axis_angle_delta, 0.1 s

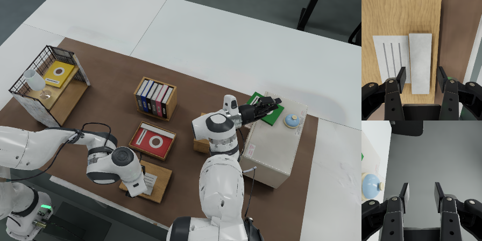R 668 -471 339, 67 -74 0, 0 0 100, 38. L 236 -45 47, 0 -1 -100, -100 -4 0, 54. Camera 5 -341 1189, 46 19 -87, 38 -93 0

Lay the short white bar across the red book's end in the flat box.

right position: 0.0 0.0 0.0; gripper: 3.8
left position: 0.3 -0.5 -0.9; rotation: 0.79 -0.01 -0.61 0.7; gripper: 5.4
